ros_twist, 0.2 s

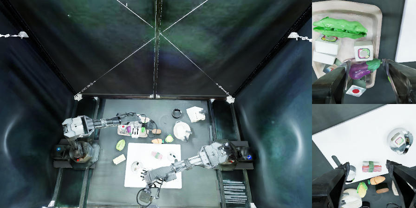R -153 7 190, 1 0 -100, 33 94 0, 61. L 149 127 61, -2 2 -100, -100 4 2, 51. Camera -211 12 1240, 43 -2 -90, 1 -100 2

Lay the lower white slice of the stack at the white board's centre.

right_twist: {linear: {x: 0.000, y: 0.000, z: 0.000}, angular: {x: 0.00, y: 0.00, z: 0.00}}
right_gripper: {position: 0.060}
left_twist: {linear: {x: -0.001, y: 0.003, z: -0.011}, angular: {x: 0.00, y: 0.01, z: 0.00}}
left_gripper: {position: 0.052}
